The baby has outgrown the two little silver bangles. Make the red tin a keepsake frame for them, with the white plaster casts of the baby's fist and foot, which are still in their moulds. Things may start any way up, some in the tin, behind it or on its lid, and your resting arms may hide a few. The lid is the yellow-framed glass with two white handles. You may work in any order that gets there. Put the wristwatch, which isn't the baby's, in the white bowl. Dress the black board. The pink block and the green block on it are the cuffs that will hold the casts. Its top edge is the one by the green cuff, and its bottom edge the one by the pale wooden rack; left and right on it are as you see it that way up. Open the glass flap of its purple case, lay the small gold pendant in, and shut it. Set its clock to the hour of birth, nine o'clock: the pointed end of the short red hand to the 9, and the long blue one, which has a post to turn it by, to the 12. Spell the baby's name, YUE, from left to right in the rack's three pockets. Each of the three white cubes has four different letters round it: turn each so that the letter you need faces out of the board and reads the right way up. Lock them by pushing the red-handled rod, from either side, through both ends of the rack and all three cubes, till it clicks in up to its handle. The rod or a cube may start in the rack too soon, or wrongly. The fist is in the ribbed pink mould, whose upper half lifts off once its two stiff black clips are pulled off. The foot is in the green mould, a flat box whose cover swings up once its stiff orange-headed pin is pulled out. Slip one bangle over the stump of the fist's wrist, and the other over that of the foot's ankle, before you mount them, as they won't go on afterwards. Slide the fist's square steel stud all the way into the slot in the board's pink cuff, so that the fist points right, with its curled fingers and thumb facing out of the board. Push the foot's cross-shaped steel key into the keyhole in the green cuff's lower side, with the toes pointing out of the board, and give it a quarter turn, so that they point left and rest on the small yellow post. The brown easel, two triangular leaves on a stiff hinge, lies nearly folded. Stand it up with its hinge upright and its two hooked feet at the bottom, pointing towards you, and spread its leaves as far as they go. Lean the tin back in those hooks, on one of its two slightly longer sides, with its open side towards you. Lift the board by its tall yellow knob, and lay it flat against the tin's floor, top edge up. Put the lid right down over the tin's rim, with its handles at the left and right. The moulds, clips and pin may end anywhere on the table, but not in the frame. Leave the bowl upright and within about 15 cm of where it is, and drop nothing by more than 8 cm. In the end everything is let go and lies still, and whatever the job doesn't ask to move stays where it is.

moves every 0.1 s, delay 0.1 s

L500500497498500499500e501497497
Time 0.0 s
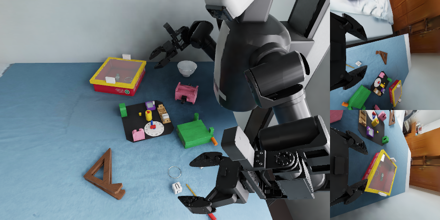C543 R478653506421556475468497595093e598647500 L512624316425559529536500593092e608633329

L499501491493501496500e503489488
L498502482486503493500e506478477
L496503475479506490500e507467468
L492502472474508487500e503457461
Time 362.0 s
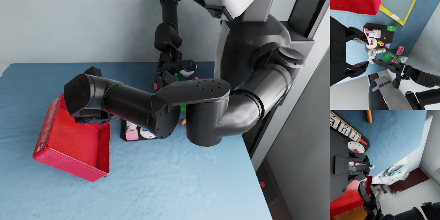C543 R495643399482546413448420468018e515559524 L477634391546564561584446494062e522571321

L500502497499500501500e502500498
L500510491499498505500e510502489
L500518484500496511500e522505476
L502522478500494515500e534507467
L504523476501491517500e543509463
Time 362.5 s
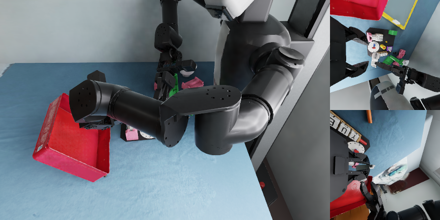C543 R495643399482546413448420468018e515559524 L476639386535570562590456498062e529572314

L506520478502490520500e552510462
L507515480502489521500e558511465
L509507486503489520500e559511471
L508499491503489519500e557509478
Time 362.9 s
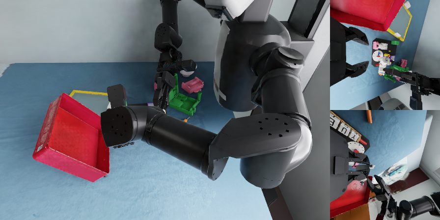C543 R495643399482546413448420468018e515559524 L476646378503575566598485513062e549576301

L508493495503490517500e551507485
L507491497503493513500e541505490
L506494499502496508500e525503495
L504498500501498503500e511501498
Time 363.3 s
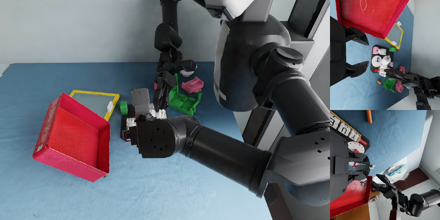C543 R495643399482546413448420468018e515559524 L478644375478570568597506525062e567579295

L502499501
hold
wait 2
R496503514497495494490
R492505528495490488490
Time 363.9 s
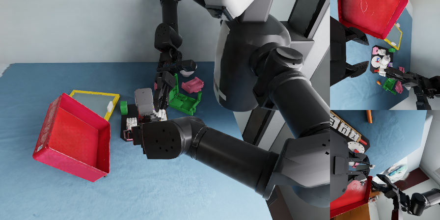C543 R496642399485545412448421468018e515560525 L478643375476569568596508526062e569579295

R478511540496493486490
R479509538495494485490
R485508524497497491490
R484508524499499490490
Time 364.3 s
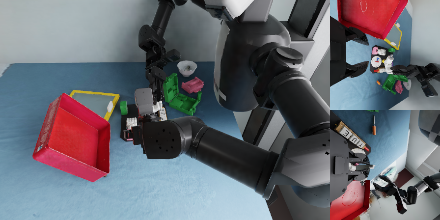C543 R491644412505540408437430466018e517567529 L479643375476569568596508526062e569579295

R488503528497496484490
R485507522498499490490
R486510522499501489490
R489505526497500483490
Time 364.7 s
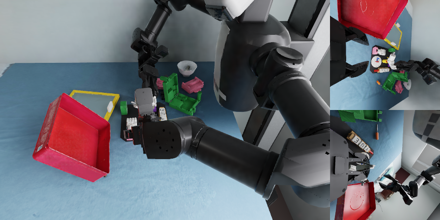C543 R487645421515535407428440466018e516573528 L479643375476569568596508526062e569579295

R482511531498503481490
R486514529499504481490
R491515526499505481490
R493516524498506481490
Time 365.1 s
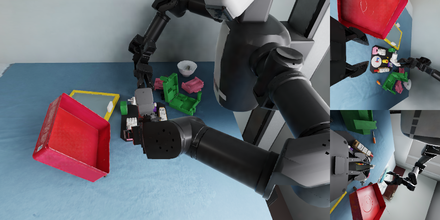C543 R481647432520527406413461470018e515581527 L479643375476569568596507526062e569579295

R497511514499504489490
R499512511500504491490
R497511511499505489490
R499514512499506488490
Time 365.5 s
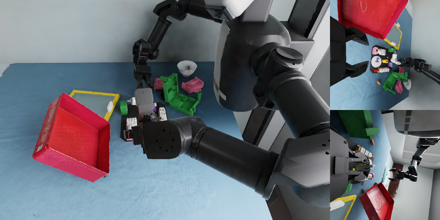C543 R479651438518522404405477477018e516586528 L479643375476569568596507526062e569579295

R500512509500505490490
R501509506500503493490
R502508505499503494490
R501507505500503495490
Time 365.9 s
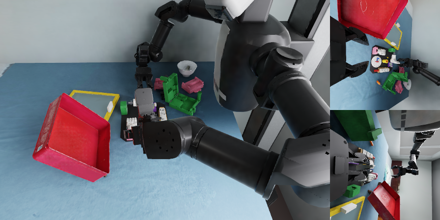C543 R478655441514519403402489483018e518589529 L479643375476569568596507526062e569579295

R501506504500502496490
R501505503500502496490
R501506504500502496490
R501505504499502496490
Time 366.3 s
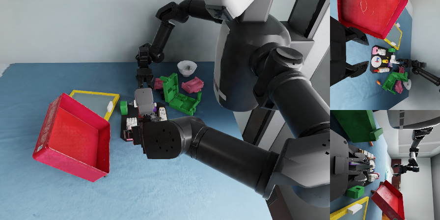C543 R478657442513519403401494486018e519590530 L479643375476569568596507526062e569579295

R501504503
R500502501
hold
hold
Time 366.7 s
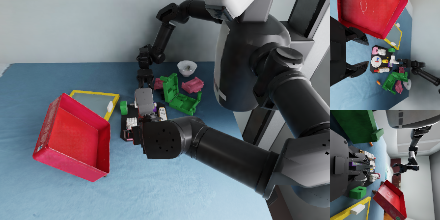C543 R479659443512518402401497488018e519592530 L479643375476569568596507526062e569579295

hold
R496503501
R493505500
R492507499
R493507499
R494505500
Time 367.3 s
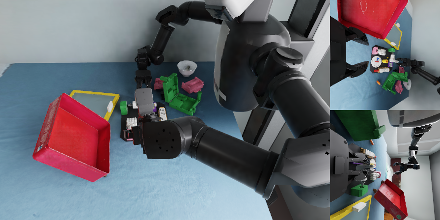C543 R476660443511517402401497488018e518594529 L479643375476569568596507526062e569579295

R495502499
R495500499
R496500499
R493500499
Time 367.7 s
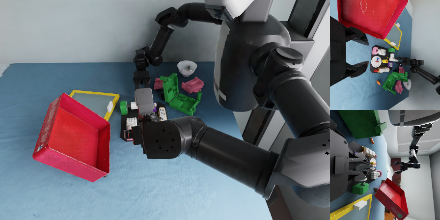C543 R474661443512518402401497488018e518595527 L479643375476569568596507526062e569579295

R489500499
R492500499
R493500499
R493500499
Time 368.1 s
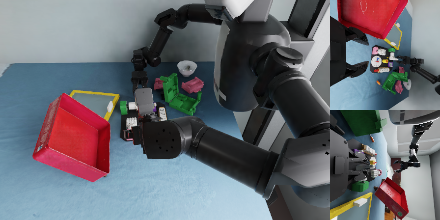C543 R471661442512518402401497488018e517596525 L479643375476569568596507526062e569579295

R493500499
R496499500
R496499500
R495499499
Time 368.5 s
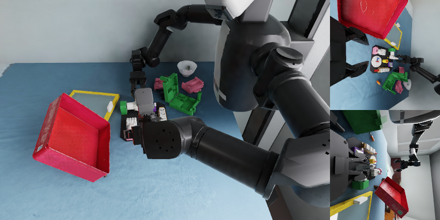C543 R469661442512518402401498488018e516597524 L479643375476569568596507526062e569579295

R493500499
R494500499
R495499500
R497499500
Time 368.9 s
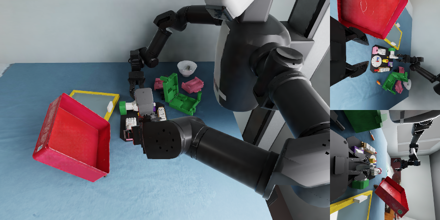C543 R467661442512518402401498487018e516598523 L479643375476569568596507526062e569579295

R498499500
R498499500
R498499500
R498499500
R498499500
R498499500
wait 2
R499499499503500500490
R499499499505500500490
R500499499508500500490
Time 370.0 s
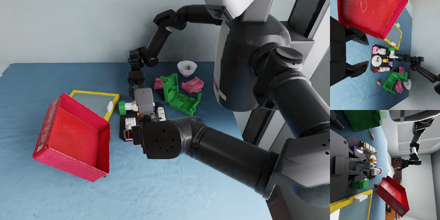C543 R467661441511519402401498488018e516597523 L479643375476569568596507526062e569579295

R501500498510500501490
R501499497512499502490
R501499497513499501490
R502499497514500501490
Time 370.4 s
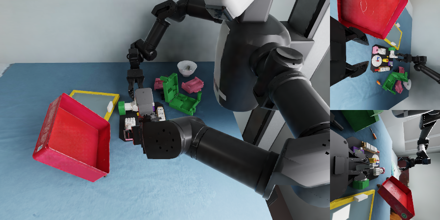C543 R466662440511535407401498488018e514585524 L479643375476569568596507526062e569579295

R502499497514500502490
R502500497514499502490
R502500497513499501490
R502500496513499501490
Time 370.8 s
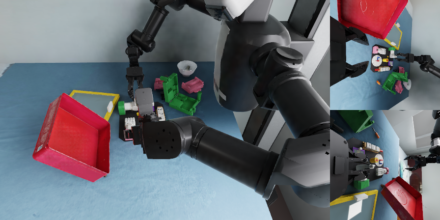C543 R466662438509553415401498488018e512571523 L479643375476569568596507526062e569579295

R503501496514499502490
R503501496514499502490
R503501497514499501490
R503501497514499501490
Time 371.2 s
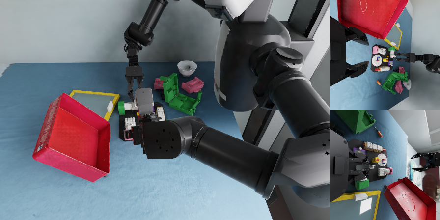C543 R466662436508568427401498488018e511559518 L479643375476569568596507526062e569579295

R503502497514499501490
R503502497513499501490
R502502497513499502490
R502503497514499502490
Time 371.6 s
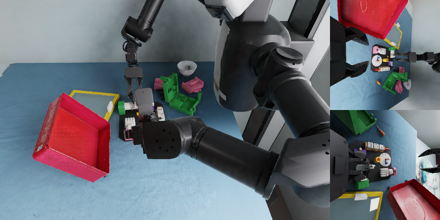C543 R466663435506581442401499488018e511549508 L479643375476569568596507526062e569579295

R502503497514499501490
R502503497514499501490
R502503497514499502490e499492480
R502503497514499502490e499496483
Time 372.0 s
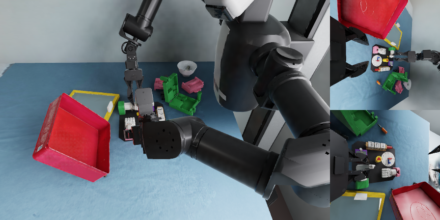C543 R467664434504591460401499487018e511542497 L479643375476569568596507526062e569579295

R502503495513499501490
R502503494513499501490
R502503495513499501490e497502476
R502504496513499501490e496507480
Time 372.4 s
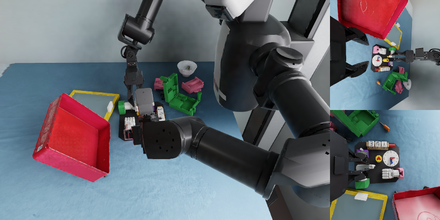C543 R467666434502598479401499487018e510540487 L479643375476569568596507526062e569579295

R501504494512499501490
R501504495513498501490
R502505497513499501490
R501506496513499501490
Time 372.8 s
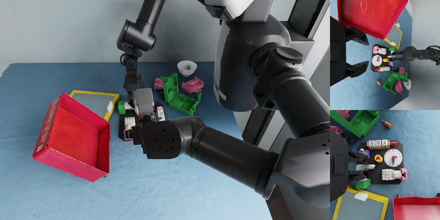C543 R467667433500600498401499487018e509544477 L479643375476569568596507526062e569579295

R501505495513499501490e484542497
R502505492510500501490
R505507492507501500490
R505505495504500499490
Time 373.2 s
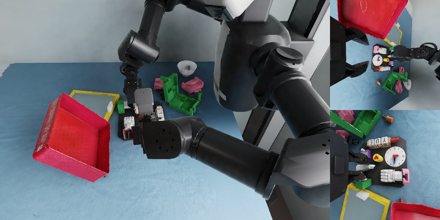C543 R466668433496598517401499486018e504557474 L479643375476569568596507526062e569579295

R505504495
hold
hold
hold
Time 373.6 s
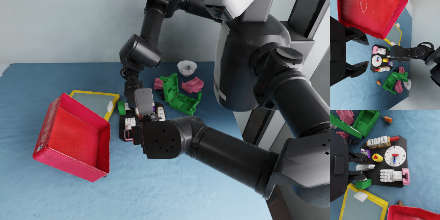C543 R467669431497598519401500486018e503562474 L479643375476569568596507526062e569579295

R500501501501500500514
R500501501500500500511
R500501500500500500509
R501501501
R501501501
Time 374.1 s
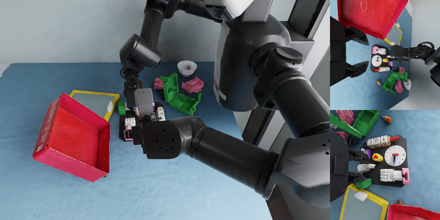C543 R467669431497598519401500486027e503562474 L479643375476569568596507526062e569579295

R501502502
R501502502
R501491502
R501480502
R499474501
R500474501
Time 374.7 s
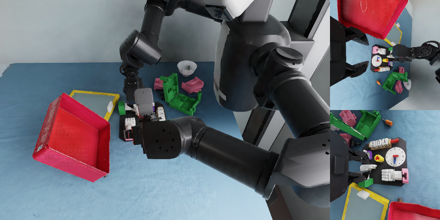C543 R467664431497598519401500486028e504559474 L479643375476569568596507526062e569579295

R500485501
R500495501e499501504
R501501502e498505504
R503503501
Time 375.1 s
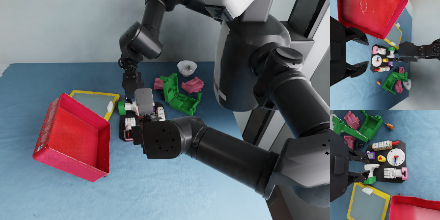C543 R467658431496598519401499486028e504556475 L479643375476569568596507526062e569579295

R502502501
R501502501
R501502501
R501502501
R501501501
R501501501
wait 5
R486503504495503500500
R472504507491506500500
R472502509492507500500
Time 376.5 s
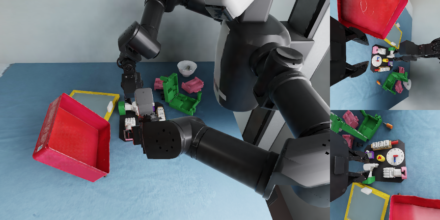C543 R464659432498599515401499488028e504557478 L479643375476569568596507526062e569579295

R474503507492507500500
R469503507490507500500
R472502509491507500500e497516518
R473503509492507500500e498517516
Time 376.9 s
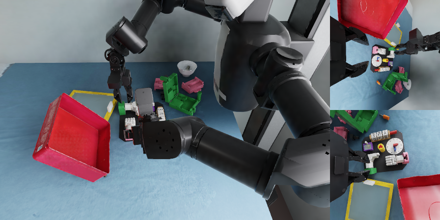C543 R452660435498600502400498498028e503561485 L479643375476569568596507526062e569579295

R474505506491506499500
R473504508491506500500
R484502505495504500500
R488502503496503500500
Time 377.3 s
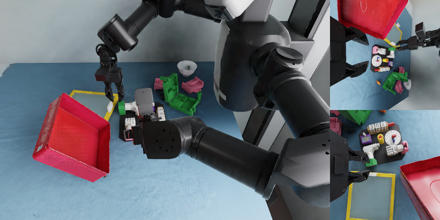C543 R442662437499600492400499505028e502567490 L479643375476569568596507526062e569579295

R487502501495503500500
R486502504496503500500
R489502503497503500500
R491501501497502500500
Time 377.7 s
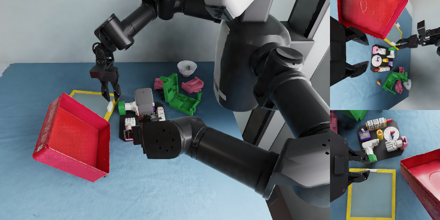C543 R437663439498599486400500510028e502570490 L479643375476569568596507526062e569579295

R493501500497501500500
R494501501498501501500
R494501501498502501500
R494500501
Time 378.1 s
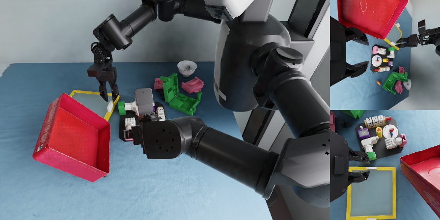C543 R434663439498599483401500512028e502571490 L479643375476569568596507526062e569579295

R494500501498501500500
R496500500e500508502
R498500500e500507502
hold
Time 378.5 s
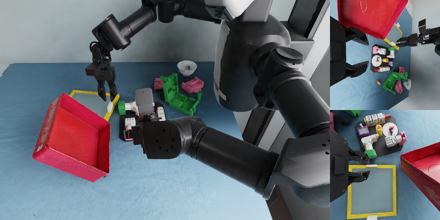C543 R432663440497598482401499513028e502573491 L479643375476569568596507526062e569579295

hold
hold
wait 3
L499501502e496500501
L494504509499500499500e486499502
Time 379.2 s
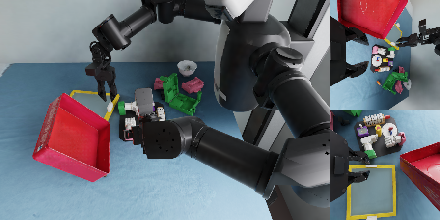C543 R432663439497598481401500513028e502574491 L478643376476569568596508526062e568579295

L489508518497500497500e472498506
L485510527496500496500e459497510
L484513535495500495500e451496515
L486517540493501494500e444496522
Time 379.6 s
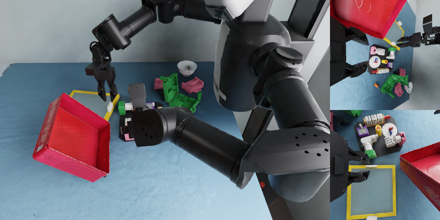C543 R432663439497598481401500513028e502574491 L474647383479573564596504527062e557578298

L491519545491502495500e441495529
L496520548489503495500e442495536
L503520548488504495500e444496542
L508517547487505497500e450497545
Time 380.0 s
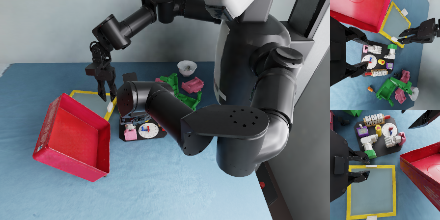C543 R432663440497598481401500513028e502574491 L471656401486583554597500526062e534576310

L514517542487506497500e457497546
L516513537489507498500e465497544
L515511529490506499500e473498538
L512507521492505500500e481499530
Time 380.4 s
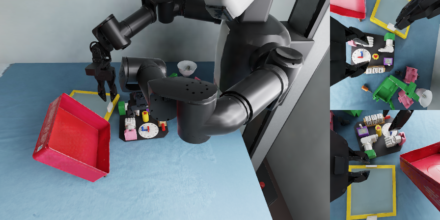C543 R432663440497598481401500513028e502574491 L476662416493592539598500518062e517575327

L507503513496503500500e490499518
L502501505e496500507
hold
hold
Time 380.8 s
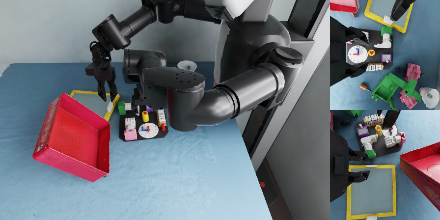C543 R432663440497598481401500513028e502574491 L479664421495594534599500514062e513575334

hold
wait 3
L499506502500500500478
L499511504500500500478
L500514505500500499483
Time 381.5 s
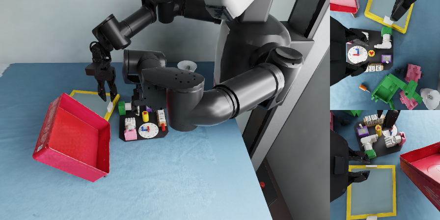C543 R432663439497598481401500513028e502574491 L478665421495594534599500515052e513575334

L499513504500500500494
L500512504
L500512504
L500508503
